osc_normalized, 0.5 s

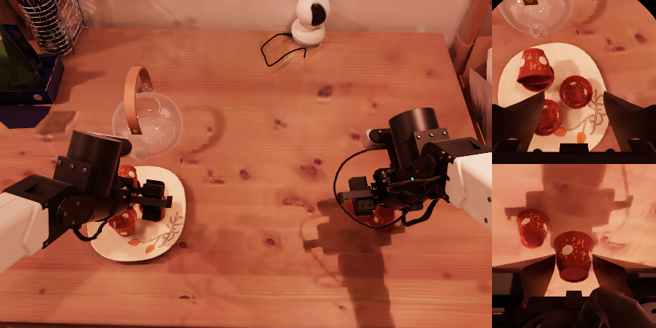R 381 -210 95, 32 21 -92, -19 97 16, 43. L 383 178 121, 56 -16 -81, -20 -98 6, 62. Camera -12 -10 769, 58 1 -82, 0 -100 -1

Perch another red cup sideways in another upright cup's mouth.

[-0.114, 0.397, 0.134, 0.294, 0.230, 0.157, 0.31, -0.255, -0.309, 0.103, -0.158, -0.226, -0.319, -0.39]
